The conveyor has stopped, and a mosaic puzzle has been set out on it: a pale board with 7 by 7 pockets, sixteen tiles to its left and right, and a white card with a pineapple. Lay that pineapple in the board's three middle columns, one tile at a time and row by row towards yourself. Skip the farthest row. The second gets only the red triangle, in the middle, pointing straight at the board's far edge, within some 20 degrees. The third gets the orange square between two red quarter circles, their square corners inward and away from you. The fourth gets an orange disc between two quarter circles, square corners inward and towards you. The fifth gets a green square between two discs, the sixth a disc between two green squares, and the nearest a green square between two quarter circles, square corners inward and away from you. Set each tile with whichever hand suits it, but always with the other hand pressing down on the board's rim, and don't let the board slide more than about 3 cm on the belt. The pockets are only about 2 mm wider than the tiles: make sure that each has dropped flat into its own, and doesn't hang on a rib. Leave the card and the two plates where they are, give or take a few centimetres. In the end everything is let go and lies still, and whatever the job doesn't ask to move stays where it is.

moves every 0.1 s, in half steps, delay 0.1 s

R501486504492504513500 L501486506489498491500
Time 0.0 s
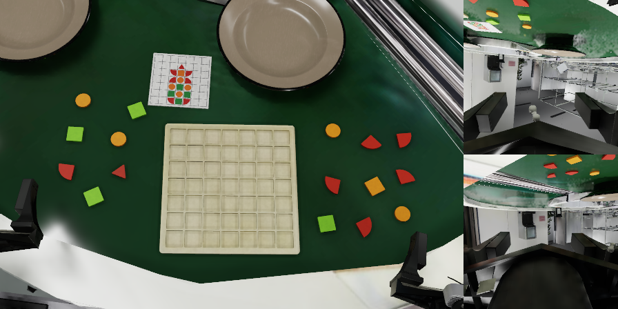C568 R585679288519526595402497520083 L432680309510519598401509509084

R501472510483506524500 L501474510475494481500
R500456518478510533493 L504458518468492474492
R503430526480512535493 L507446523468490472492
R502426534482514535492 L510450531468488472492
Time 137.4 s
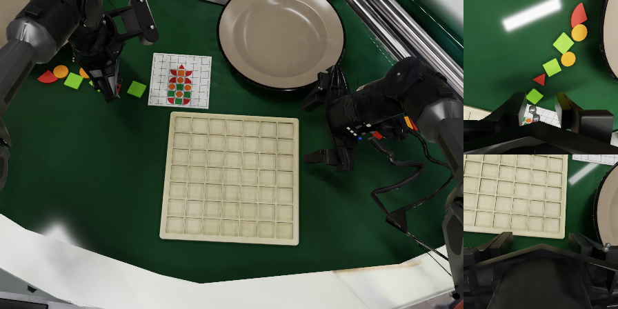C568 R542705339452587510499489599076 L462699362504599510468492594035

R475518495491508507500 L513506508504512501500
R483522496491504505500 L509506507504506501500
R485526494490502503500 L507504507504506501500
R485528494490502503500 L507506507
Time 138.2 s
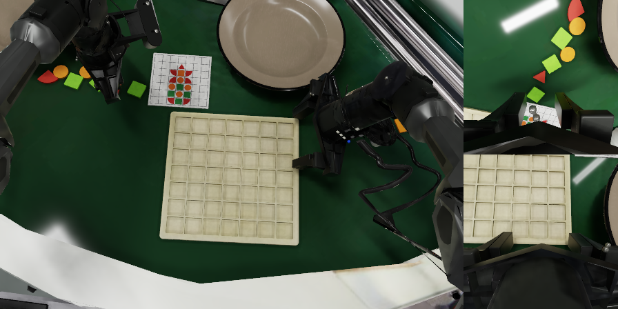C568 R540709339451587506504495600076 L463699362504599510473491596035

R488506498 L505506507
R488504498 L505504505
R488504498 L503502504
R488506498
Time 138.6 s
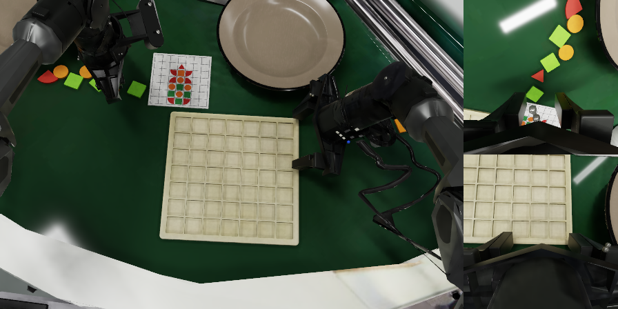C568 R540710339451587506504495600076 L464700363504599512474490596035

R490506497
R492504497
R494502497
R494502497
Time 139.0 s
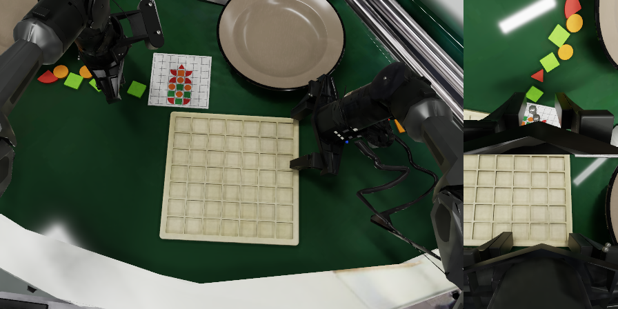C568 R539710339449586506505496600076 L464700363504599512475490596035

R494502499
R494502497
R494502497
R494502497
R496502499
R496502499
R496502499
R496502499
R496502499
R496502499
R496502499
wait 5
R500506500498500500500 L500520500496500501500
R500514500 L500540498490500503500
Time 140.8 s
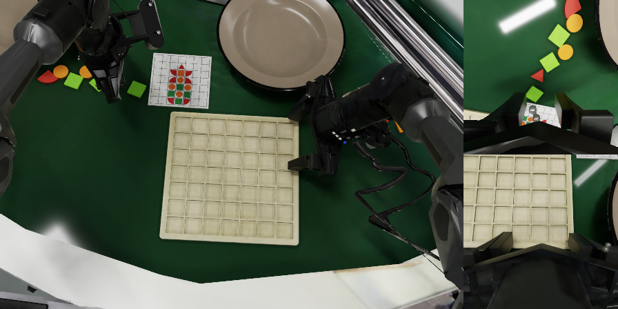C568 R538711339449586505504496600076 L464700363504599512475490596035

R500518502496500499500 L500554498488500504500
R500518502 L500558498486500504500
R502518500496500499500 L500556498487500506500
R501518496494500499500 L500552498487500506500
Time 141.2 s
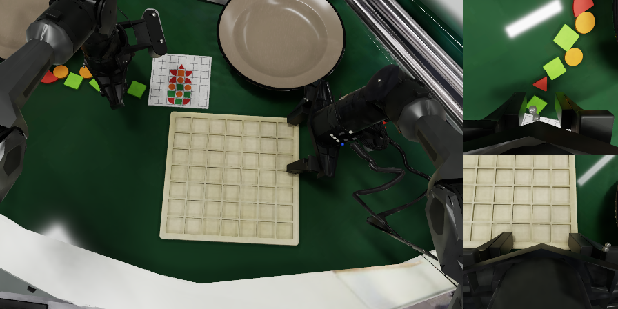C568 R538714338449586503504499600076 L464709363502600505475495597035

R501516496 L499536496490500503500
R503520492494502499500 L499526494492500503500
R502524488492502499500 L499520494494500503500
R504530485490500499500 L499518494494500501500
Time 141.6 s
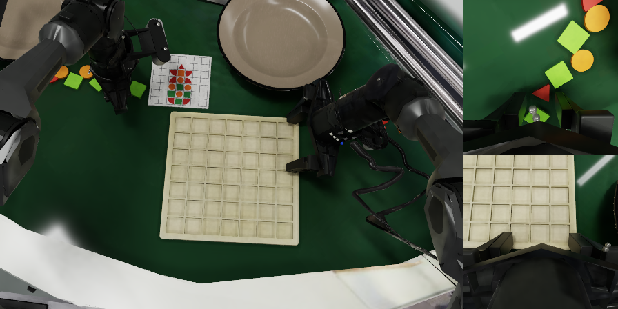C568 R538714339449586503504499600076 L464715363500600501475499597035

R504534481488500498500 L497518492492500501500
R504532483490500497500 L497516490494500503500
R504532483490500497500 L494518489492498503500
R506532483490500497500 L494520485492498503474
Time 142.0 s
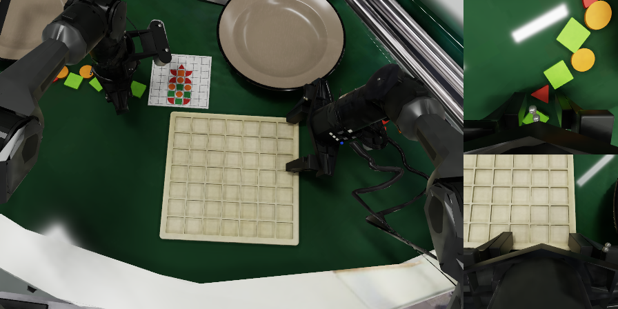C568 R538714339449586503504499600076 L464717363500600500476500597035

R506532483490500497500 L494520483492498503474
R504532481490500497500 L492522483492498503487
R506532481490500497500 L492522485492498503491
R506532481490500497500 L492528483490498503491
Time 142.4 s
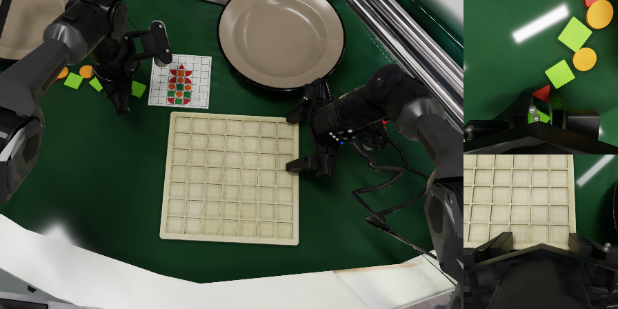C568 R538714339449586503504499600076 L464717363500600500476500597018

R506532483490500497500 L489534481488498504491
R504532483490500497500 L489532481490498503490
R504532481490500497500 L489530481490498503490
R504532481490500497500 L489532481490498503490
R506532483490500497500 L489532481490498503490
R506532483490500497500 L489532481490498503490
R504532481490500497500 L489532481490498503490
R504532483490500497500 L489532481490498503490
R506532483490500497500 L491532481490498503490
R506532483490500497500 L489530481490498503490
R504532481490500497500 L489532481490498503490
R504532483490500497500 L489532481490498503490
R506532483490500497500 L489532481490498503490
R506532483490500497500 L489532481490498503490
R504532481490500497500 L495500491498498500490
R504532481490500497500 L500470500506500497490
R506532483490500497500 L500462498508500497490
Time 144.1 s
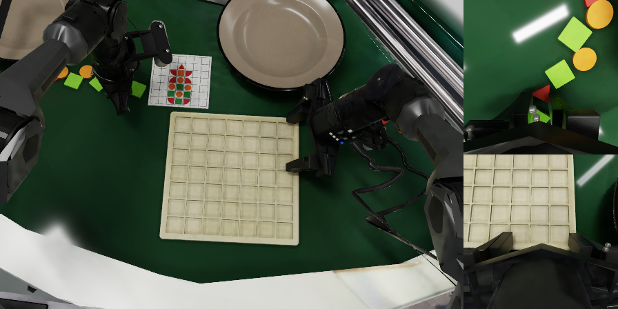C568 R538714339449586503504499600076 L464717363500600500476500597018

R506532483490500497500 L497456496508500497490
R506532483490500497500 L501462492506482497490
R504532481490500497500 L504472487501466496490
R504532481490500497500 L508480485497454496490
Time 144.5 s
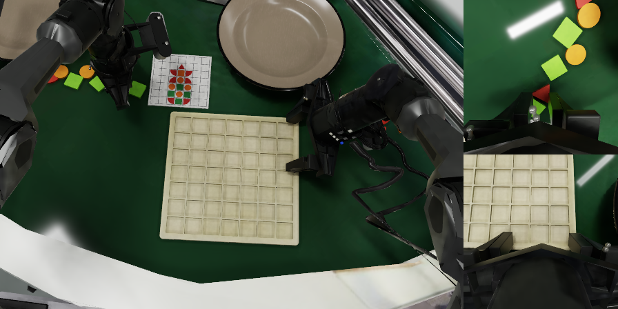C568 R538714339449586503504499600076 L465711364501600505472496596018

R504532483490500497500 L510482483497448494490
R506532483490500497500 L510482483495446495490
R506532483490500497500 L510480485497446494490
R506532483490500497500 L512482482495446495490
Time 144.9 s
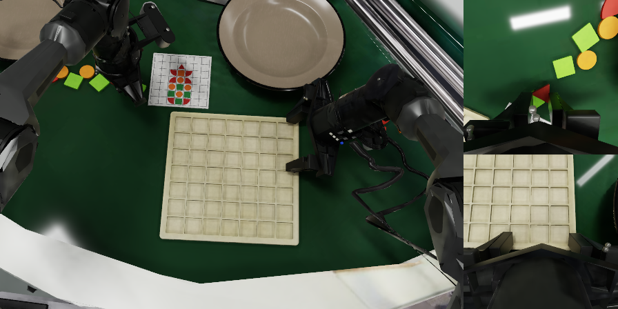C568 R538714339449586503504499600076 L467710363502600506447496585018

R504532483490500497500 L512484482495446495490
R504532481490500497500 L512486484493446495490
R504532481490500497500 L512488484493446495490
R506532483490500497500 L512490484493446495490
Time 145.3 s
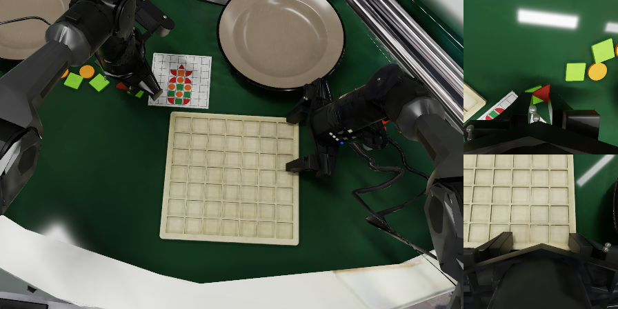C568 R538714339449586503504499600076 L469709363502600506425497566018

R506532483490500497500 L514496482491446495490
R506532483490500497500 L510498483492462497490
R504532481490500497500 L504500485494480499490
R504532481490500497500 L500500486494492501490
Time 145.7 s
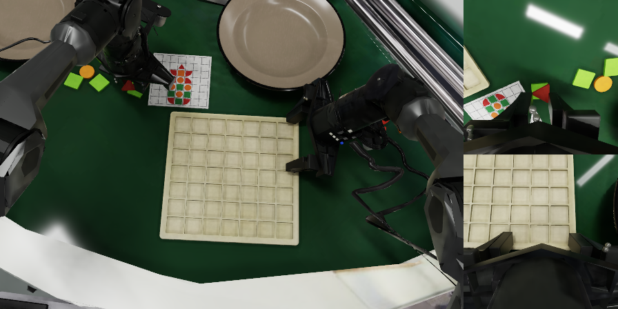C568 R538714339449586503504499600076 L471709362502600506411499545019

R506532483490500497500 L498498486494496501490
R506532483490500497500 L498498486494498501490
R504532483490500497500 L498498488494498501490
R504532481490500497500 L498498488494498501490
R506532483490500497500 L498498486494498501490
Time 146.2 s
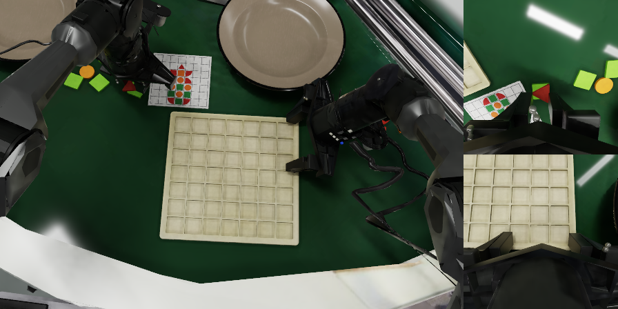C568 R538714339449586503504499600076 L472709362502600506410499544019

R506532483490500497500 L498498486
R506532483490500497500 L498498486
R504532481490500497500 L498498486
R504532481490500497500 L498498486
R506532483490500497500 L499498490
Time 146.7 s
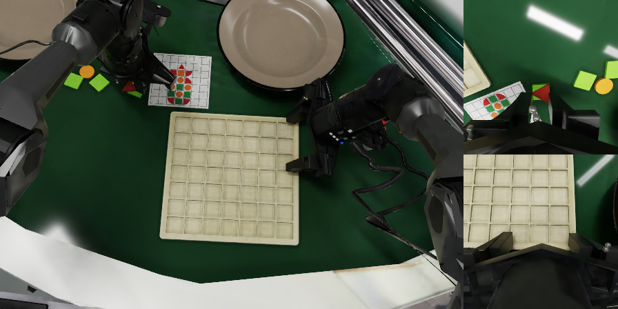C568 R538714339449586503504499600076 L472709362502600505410500544019

R506532483490500497500 L499498492
R506532481490500497500 L499498496
R504532481490500497500
R504532481490500497500
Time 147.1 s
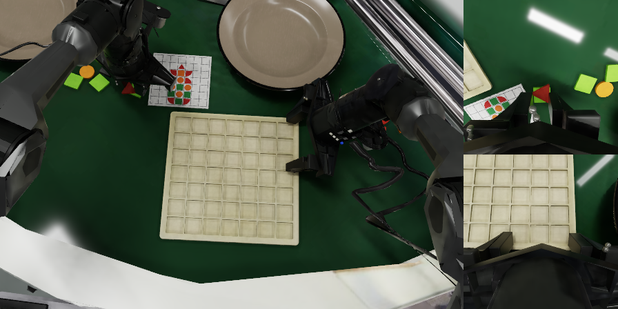C568 R538714339449586503504499600076 L471709361502600504410500543019

R506532483490500497500 L526494486508500497490
R506532483490500497500 L553488475516504496490
R504532481490500497500 L567486471522504497490
R504532481490500497500 L575482476527506494490
R506532483490500497500 L576482478529506492490
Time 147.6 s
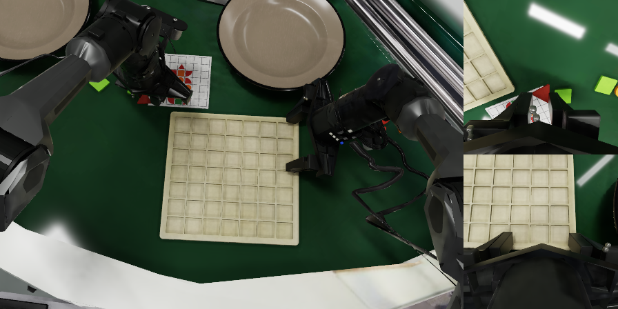C568 R538714339449586503504499600076 L480708355503600508411499545019

R506532483490500497500 L568486483527506492490
R506532481490500497500 L571488485527506488490
R504532481490500497500 L574488482526508486490
R504532483490500497500 L571490485526508486490
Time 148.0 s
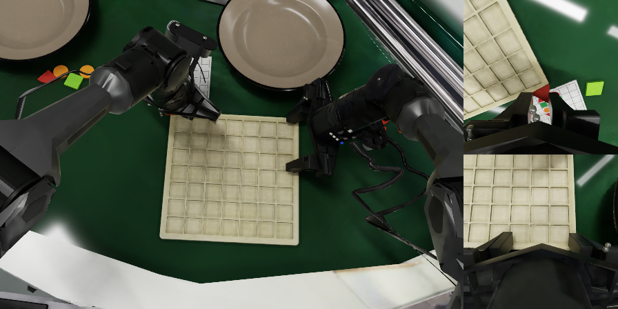C568 R538714339449586503504499600076 L492707350508598520412497547019

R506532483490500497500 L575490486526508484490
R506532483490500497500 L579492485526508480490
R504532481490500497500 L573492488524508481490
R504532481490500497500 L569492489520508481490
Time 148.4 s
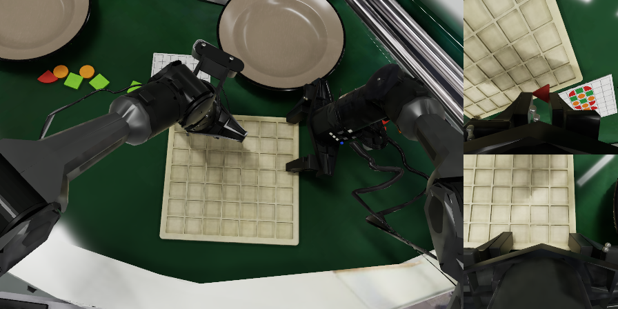C568 R538714339449586503504499600076 L503707344515595529413499550016

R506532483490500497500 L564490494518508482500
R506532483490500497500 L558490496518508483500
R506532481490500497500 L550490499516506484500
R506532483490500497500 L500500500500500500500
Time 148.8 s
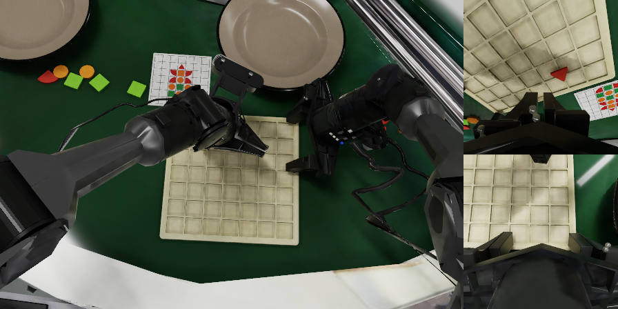C568 R538714339449586503504499600076 L512707341522591534414502552006

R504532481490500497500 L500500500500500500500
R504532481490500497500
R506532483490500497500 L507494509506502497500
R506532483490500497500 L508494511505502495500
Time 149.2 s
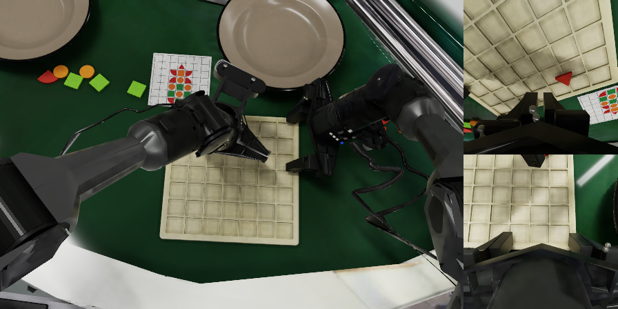C568 R538714339449586503504499600076 L512708339521592533414502551006

R506532481490500497500 L508494511505502495500
R504532481490500497500 L479486521504498499500
R504532483490500497500 L452480531500494502500
R506532483490500497500 L432476535499490504500
R506532483490500497500 L422474539499488504505
R504532481490500497500 L420476539499488504505
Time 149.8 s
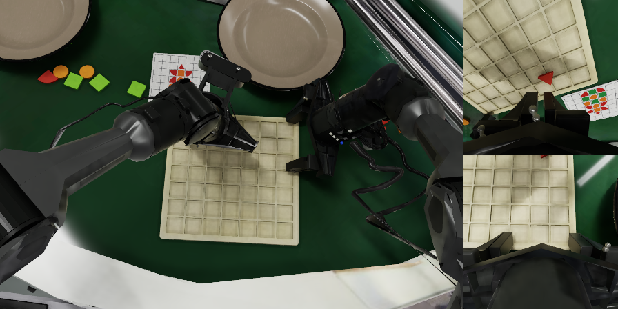C568 R538714339449586503504499600076 L505706342518593531412501547007

R504532483490500497500 L422478539496490503500
R506532483490500497500 L420480537496488503500
R506532483490500497500 L418482537496488503500
R504532481490500497500 L420484537496488503500
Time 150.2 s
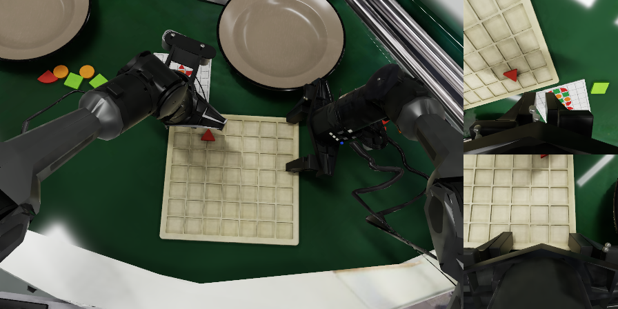C568 R538714339449586503504499600076 L492702347513595529408501539010

R504532481490500497500 L420486535494488503500
R506532481490500497500 L418488537494486503500
R506532483490500497500 L422486539494486503500
R506532483490500497500 L420486539496486501505
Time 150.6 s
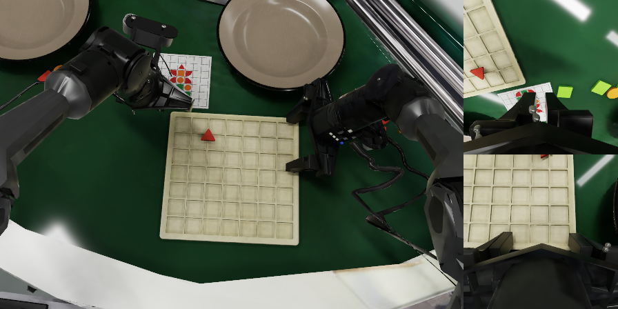C568 R538714339449586503504499600076 L478701351509597524405501531010

R504532481490500497500 L420488539494486501505
R504532481490500497500 L426492536494488501500
R506532481490500497500 L449494529498492500500
R506532483490500497500 L457502524496494501500
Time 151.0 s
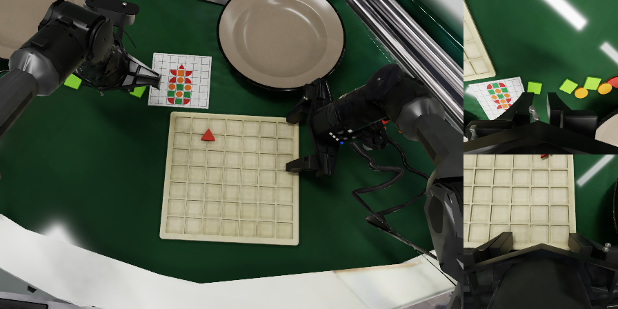C568 R538714339449586503504499600076 L466698356506598521403502522015

R506532483490500497500 L460506521496494499500
R504532481490500497500 L462506521496494499500
R504532481490500497500 L464506521
R506532481490500497500 L472504518498496500500
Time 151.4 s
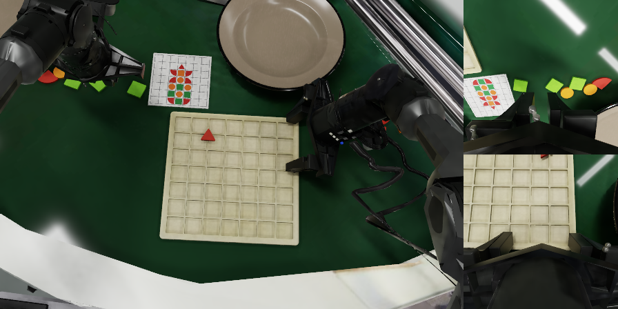C568 R538714339449586503504499600076 L460698358506598519402503518015

R506532483490500497500 L476506517
R506532483490500497500 L478506515498498500500
R504532483490500497500 L480506515
R504532481490500497500 L480506515498496500500
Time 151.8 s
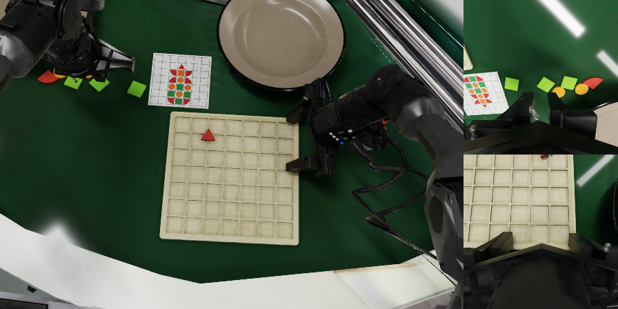C568 R538714339449586503504499600076 L456697360506598518401503516015

R506532483490500497500 L481506513
R506532483490500497500 L487506512
R504532481490500497500 L491506509
R504532481490500497500 L495506509
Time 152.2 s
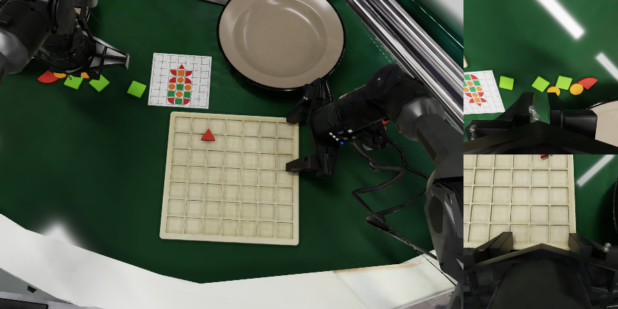C568 R538714339449586503504499600076 L454697360505598517401503515015

R506532483490500497500 L495506509
R506532483490500497500 L495506509
R506532481490500497500 L495506509
R504532481490500497500 L495506509
R504532481490500497500 L495506509
R506532483490500497500 L497506506
R506532483490500497500 L499504504
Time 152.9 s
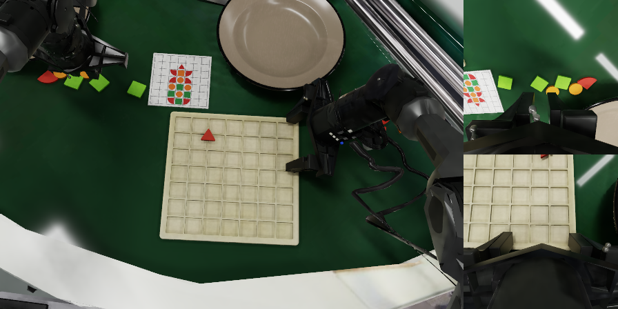C568 R538714339449586503504499600076 L454698361505599516401503515015

R506532481490500497500
R504532481490500497500
R504532483490500497500
R506532483490500497500
R506532483490500497500
R506532481490500497500 L498500500
R504532481490500497500 L495502491496498503500
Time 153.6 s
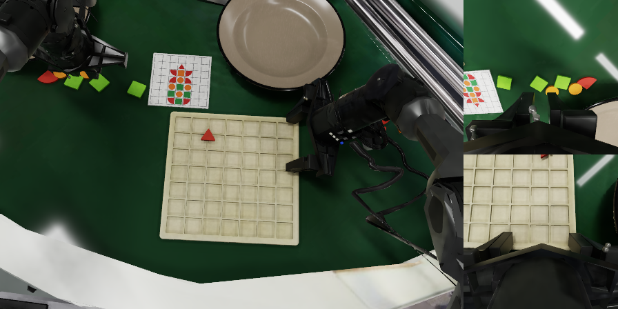C568 R538714339449586503504499600076 L454698361505598517401503515015

R504532481490500497500 L492504487494498503500
R506532483490500497500 L494504487
R506532483490500497500 L494502489
R506532483490500497500 L494502489
R504532481490500497500 L494502489
R504532481490500497500 L494502489
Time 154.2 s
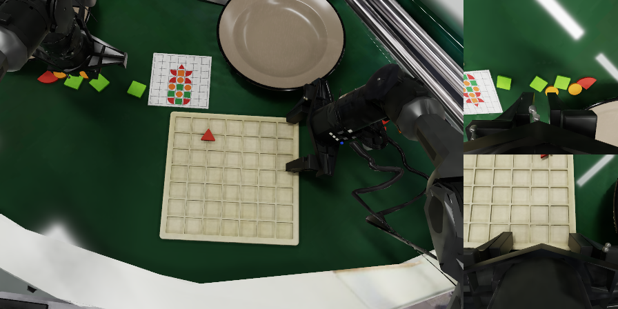C568 R538714339449586503504499600076 L454698361505599516401503515015

R506532481490500497500 L494502489
R506532483490500497500 L495502491
R506532481490500497500 L495502493
R504532481490500497500 L495502493
R504532483490500497500 L497500494
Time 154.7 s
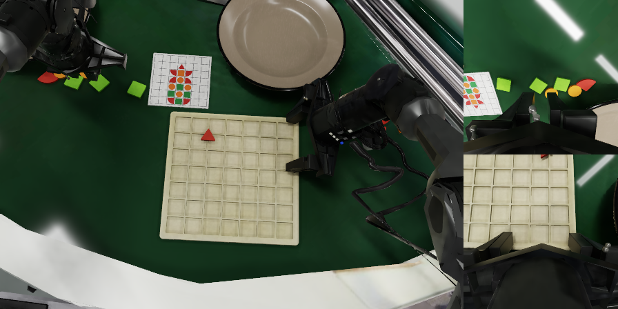C568 R538714339449586503504499600076 L453698360505599515401503515015

R506532481490500497500 L497500494
R506532483490500497500 L497500496
R506532481490500497500 L497500496
R506532481490500497500 L497500496
R504532483490500497500 L497500496
R504532481490500497500 L497500496
R504532481490500497500 L497500496
R506532483490500497500
R506532483490500497500
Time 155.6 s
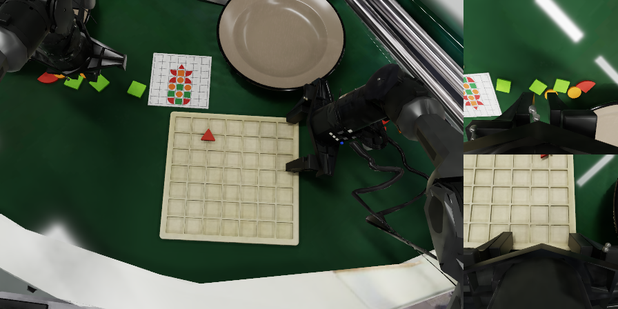C568 R538714339449586503504499600076 L453698360505599514401503514015

R506532483490500497500
R504532481490500497500 L527502492498500500518
R504532481490500497500 L557506488496502499518
R506532481490500497500 L565506487496502499508
R506532483490500497500 L577512488494502499516
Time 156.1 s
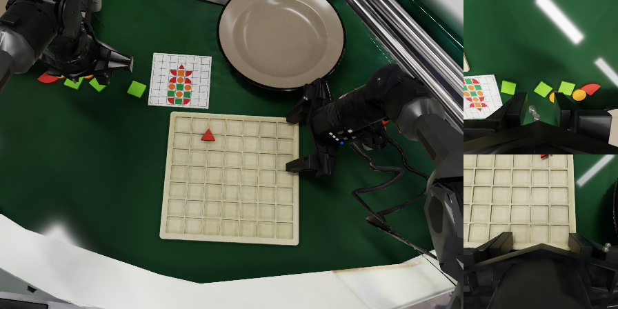C568 R538714339449586503504499600076 L457699358505599513401503514032

R506532483490500497500 L581514489494502499516
R504532481490500497500 L573514490494500499507
R504532481490500497500 L575518488494500499517
R506532481490500497500 L579522487494500499516
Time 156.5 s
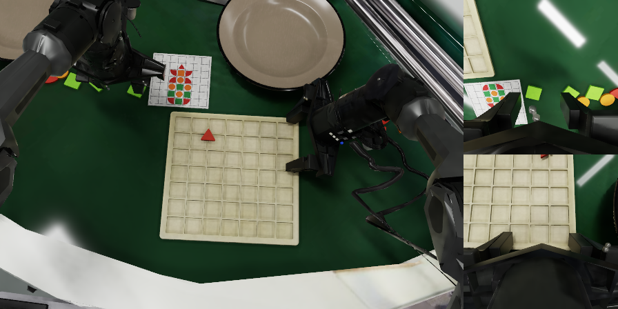C568 R538714339449586503504499600076 L469701357505599510401503514052

R506532483490500497500 L575520488494500499507
R506532483490500497500 L571520487494500499516
R504532481490500497500 L561518488494500499516
R504532481490500497500 L553516489496500499507
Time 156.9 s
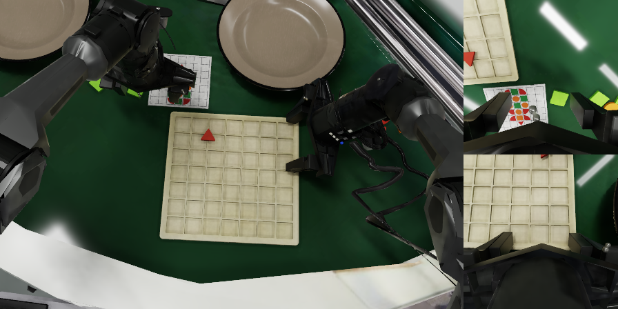C568 R538714339449586503504499600076 L480706355504600507401503514075

R506532483490500497500 L547514490496500499500
R506532483490500497500 L539510491
R506532481490500497500 L533506492
R504532481490500497500 L523506493496498501500
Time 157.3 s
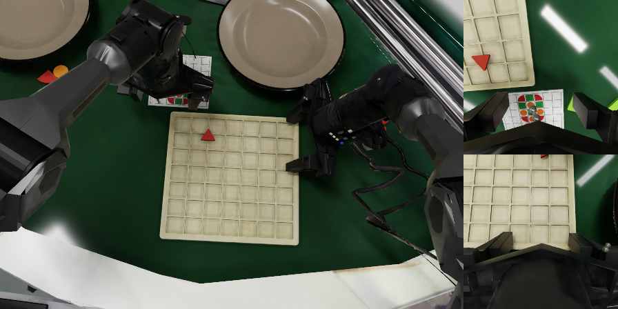C568 R538714339449586503504499600076 L486709354503600506401502514079

R506532483490500497500 L515508494
R506532481490500497500 L511510494
R504532481490500497500 L510512497496500501500
R504532481490500497500 L508512497
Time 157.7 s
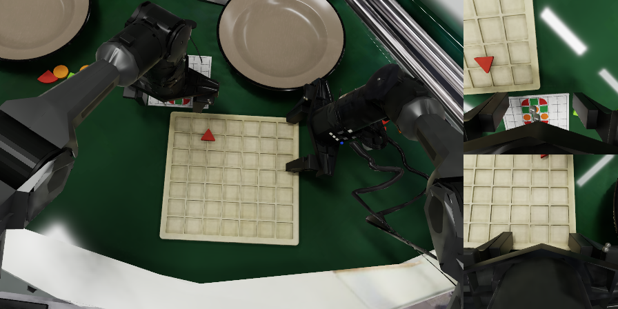C568 R538714339449586503504499600076 L487711354502600504401502513079

R506532481490500497500 L508506497
R506532483490500497500 L510498497
R506532483490500497500 L508496497
R504532481490500497500 L508496497
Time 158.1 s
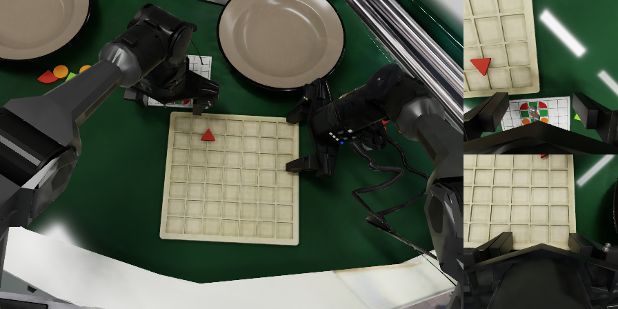C568 R538714339449586503504499600076 L487713354502600503401501513079

R504532481490500497500 L510496499
R506532481490500497500 L508496497
R506532483490500497500 L508496497
R506532483490500497500 L510494499
R504532481490500497500 L508494497
R504532481490500497500 L508494497
R506532483490500497500 L510494499
R506532483490500497500 L510494497
R506532481490500497500 L510494499
R504532481490500497500 L510494499500502498460
R504532481490500497500 L510494499500502498460
R506532483490500497500 L508494497500502498460
R506532483490500497500 L508494497500502498468
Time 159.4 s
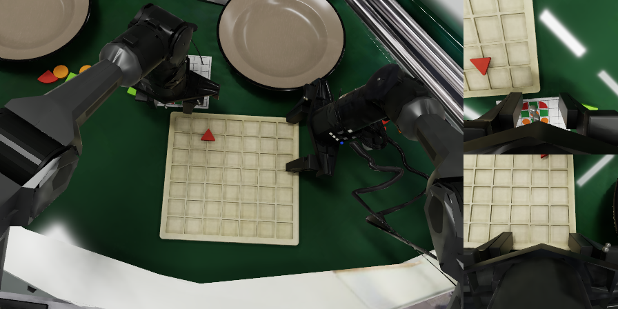C568 R538714339449586503504499600076 L488713354502600503401501513038

R506532483490500497500 L508494497500502498481
R504532481490500497500 L508494497500502498494
R504532481490500497500 L508494497
R506532481490500497500 L508494497
